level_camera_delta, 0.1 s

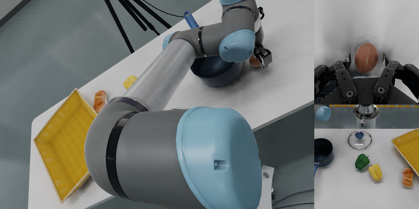R -37 734 512, 0 100 1, 42 0 -91, 66. Camera 760, -44 77 46, 87 50 0

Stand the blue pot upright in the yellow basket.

R500477500500500500501
